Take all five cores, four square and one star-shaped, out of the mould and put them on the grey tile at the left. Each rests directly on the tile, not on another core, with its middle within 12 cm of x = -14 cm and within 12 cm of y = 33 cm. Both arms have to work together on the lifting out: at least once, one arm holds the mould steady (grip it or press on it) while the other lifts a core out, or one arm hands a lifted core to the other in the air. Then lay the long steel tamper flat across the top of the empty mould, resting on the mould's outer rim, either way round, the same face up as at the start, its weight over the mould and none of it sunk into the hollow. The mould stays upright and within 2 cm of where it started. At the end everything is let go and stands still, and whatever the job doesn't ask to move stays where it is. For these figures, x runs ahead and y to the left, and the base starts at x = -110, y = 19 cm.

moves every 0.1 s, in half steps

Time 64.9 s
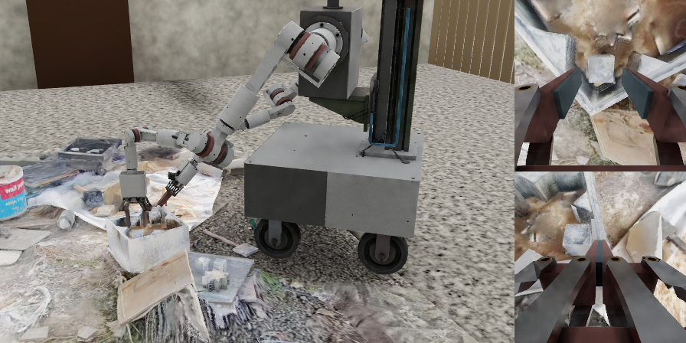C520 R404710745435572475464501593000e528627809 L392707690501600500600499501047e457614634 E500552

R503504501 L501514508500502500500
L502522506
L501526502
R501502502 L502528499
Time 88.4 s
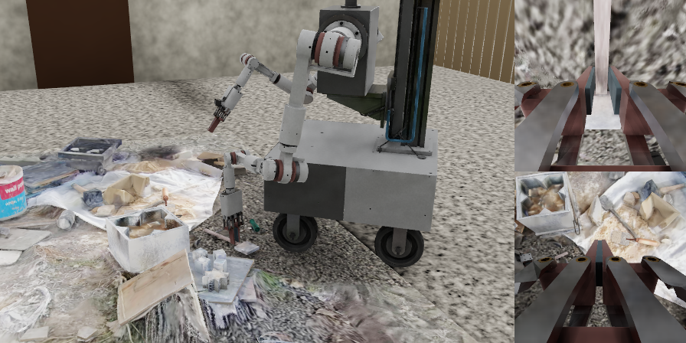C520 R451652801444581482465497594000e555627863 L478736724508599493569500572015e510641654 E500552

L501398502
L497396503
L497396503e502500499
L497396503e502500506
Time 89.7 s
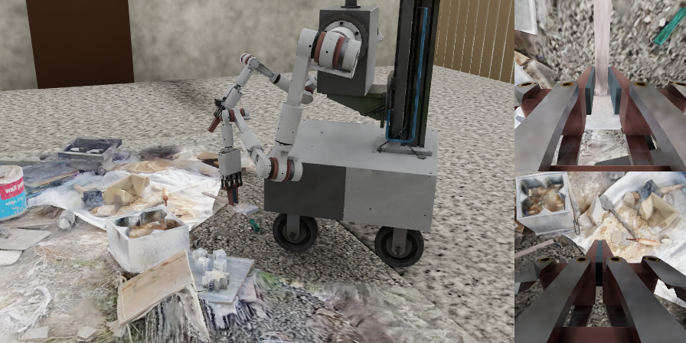C520 R451652801444581482465497594000e555627863 L476700724507599493569500572015e505639654 E500552

L432514491497508503490e471486507
L400518484495508504490e458476512
L374518476494508502490e446468516
L359516468496510501490e440462517
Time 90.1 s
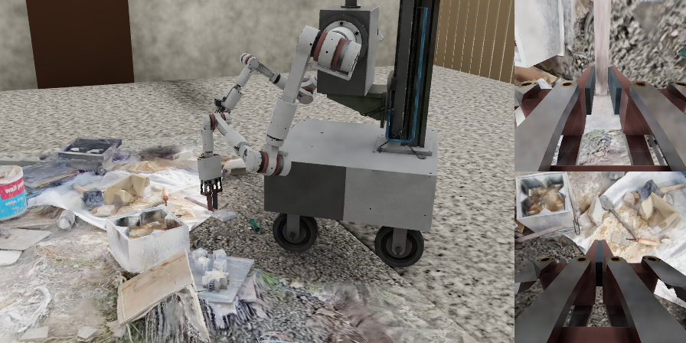C520 R451652801444581482465497594000e555627863 L454704720505599489575503567015e496634656 E500552

L348510461497512503490e437456519
L350504454498510501490e435450519
L357498450499510498490e437446521
L368492451502510499490e441446519
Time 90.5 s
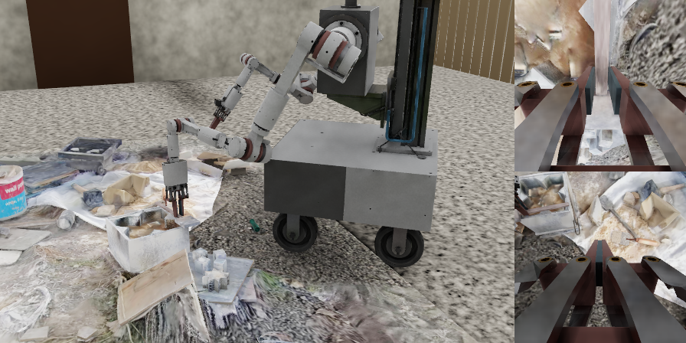C520 R451652801444581482465497594000e555627863 L423705710504599488581503559015e484624660 E500552

L384490454504508499490e446448516
L405490455503506497490e454450515
L426488465504506499490e464458512
L448488475504506499490e475470506
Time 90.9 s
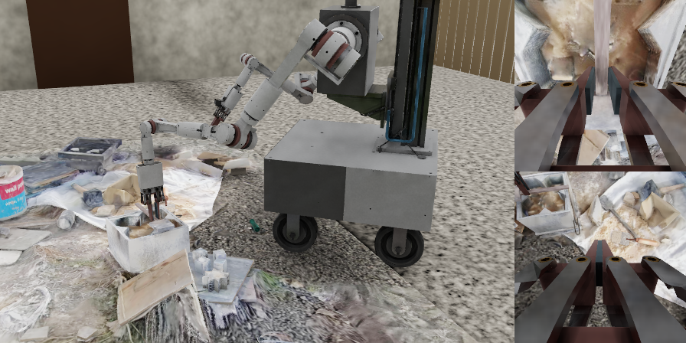C520 R451652801444581482465497594000e555627863 L405704701505599491584501554015e475615663 E500552

L472492484e484482503
L490496495e496494499
hold
hold
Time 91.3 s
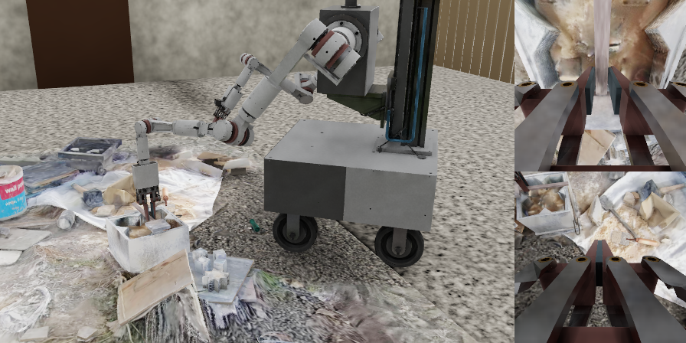C520 R451652801444581482465497594000e555627863 L403703700506599492584500554015e473613664 E500552

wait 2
L499512498
L499524498
L499528498
L499528498
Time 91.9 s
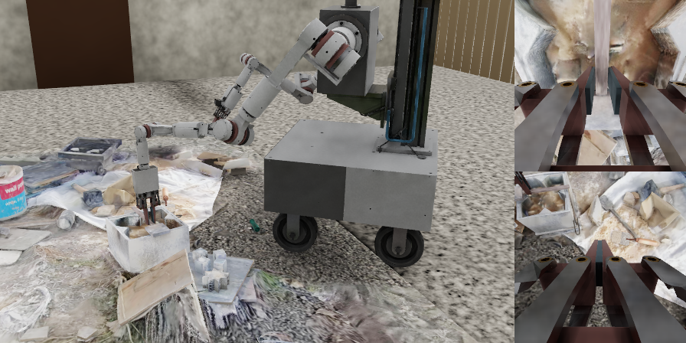C520 R451652801444581482465497594000e555627863 L403708700506600492584500554015e473612665 E500552

L501520497
L502508499502500499531
L502502499502500499531
L500502500500500500526
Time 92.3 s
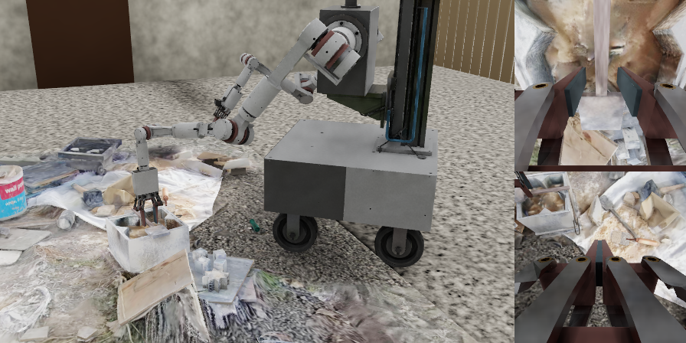C520 R451652801444581482465497594000e555627863 L402709700505600492584500554040e473612665 E500552

L500502500500500500508
hold
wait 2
L500456500
L500410500
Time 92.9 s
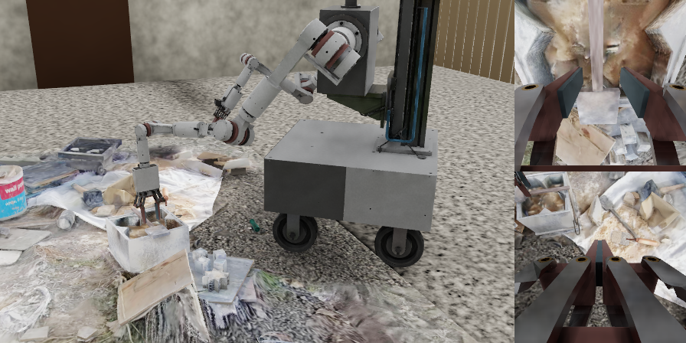C520 R451652801444581482465497594000e555627863 L403703701506600492585499553044e474614662 E500552

L523400493509500508534
L548406484519500513534
L571430472523500513524
L579444470523500513506
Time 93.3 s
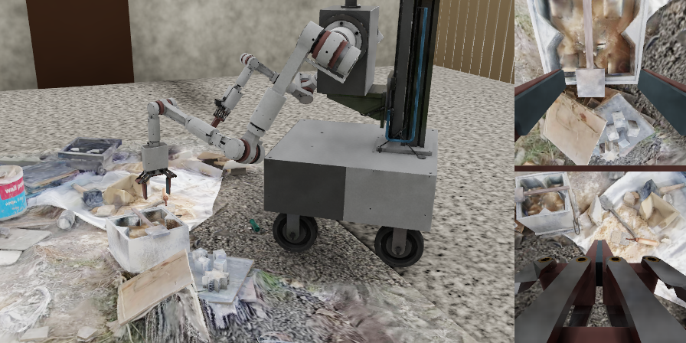C520 R451652801444581482465497594000e555627863 L413683698496600506585500553077e484624646 E500552

L584450468521500514500
L583450471521500514500
L551474481513500506500
L516496492
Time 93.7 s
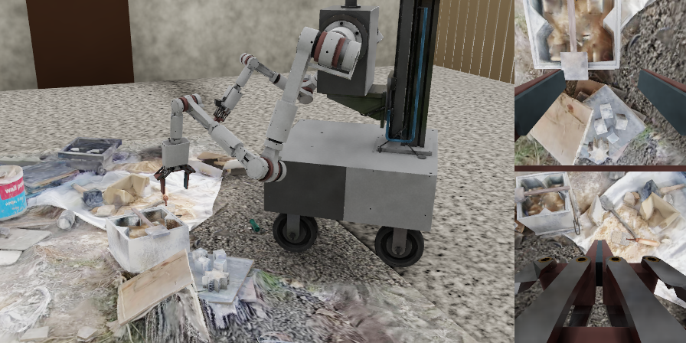C520 R451652801444581482465497594000e554627863 L427677693490598517585499553077e499633633 E500552

hold
hold
hold
hold
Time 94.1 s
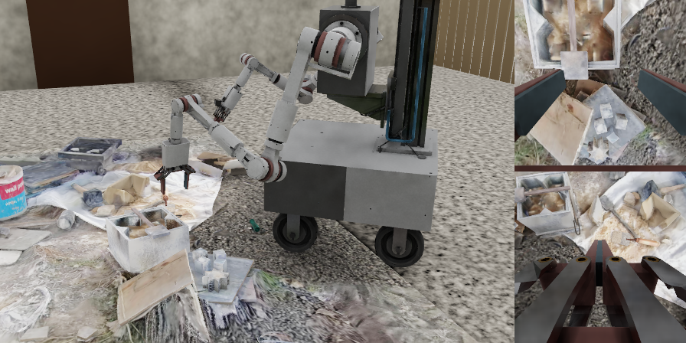C520 R450652800444581482465497594000e554627863 L427677693490598517585499553077e499633633 E500552

hold
hold
hold
hold
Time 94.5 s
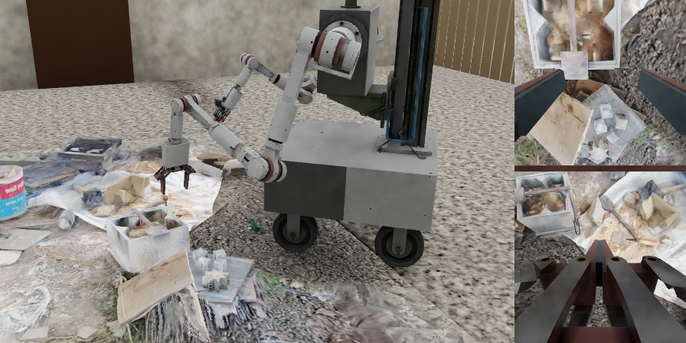C520 R450652800444581482465497594000e554627863 L427677693490598517585499553077e499633633 E500552

hold
hold
hold
hold
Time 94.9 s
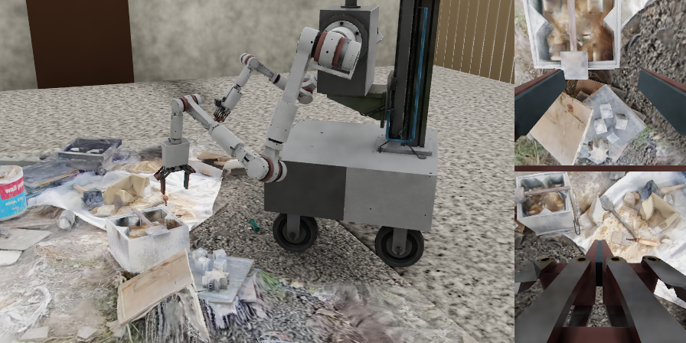C520 R450652800444581482465497594000e554627863 L427677693490598517585499553077e499633633 E500552

done
